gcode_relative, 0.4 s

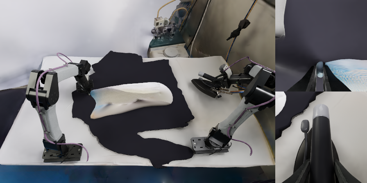R 370 -519 120, 47 59 -66, 74 -67 -8, 31. L 370 314 34, -1 0 -100, 23 -97 0, 9. Camera -155 13 869, 53 -3 -85, -5 -100 1

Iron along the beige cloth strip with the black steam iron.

T1 G91 G1 X5.9 Y-3.6 Z44.1 A1.5 B-7.3 C-0.8 S0.0
T2 G91 G1 X0.0 Y0.0 Z0.0 A0.0 B0.0 C0.0 S0.4
